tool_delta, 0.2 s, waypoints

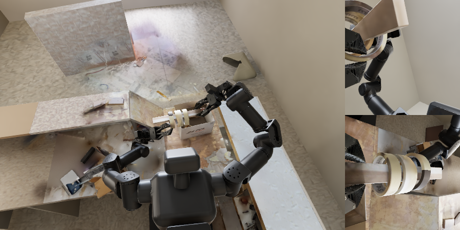R 120 962 644, -69 71 -15, -21 0 98, 38. L -32 997 561, 77 -63 -5, 17 28 -94, 14. Camera 1356, -2 84 55, 100 3 0

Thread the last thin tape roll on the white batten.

R500500500500500500462 L491502501501500499515
